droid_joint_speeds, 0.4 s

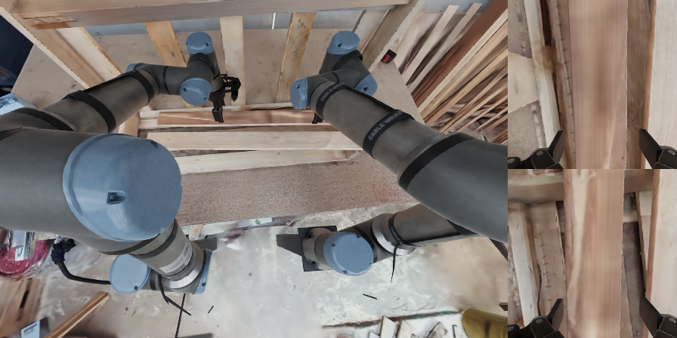R joints -76 -101 -107 -63 86 108, 543 -325 124, -1 -7 -100, -100 8 1, 88. L joints -98 -112 -97 -61 86 86, 578 74 103, 0 -6 -100, -100 7 0, 87. Camera 73 -19 761, 34 -5 -94, -6 -100 3

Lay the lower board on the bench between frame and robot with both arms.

[0.00, 0.00, -0.01, 0.00, 0.00, 0.00, 0.00, 0.00, 0.01, -0.01, 0.00, 0.00, 0.00, 0.00]
